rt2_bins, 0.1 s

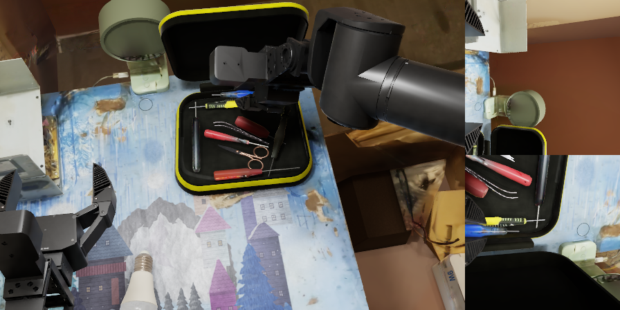R 610 -64 44, 35 31 -88, 93 -20 30, 16. L 477 222 216, 95 -15 -27, -15 -99 0, 94. Camera 161 74 863, 39 -10 -92, -25 -97 0

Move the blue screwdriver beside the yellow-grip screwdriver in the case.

0 124 127 134 127 135 123 174 128 128 128 128 128 128 0
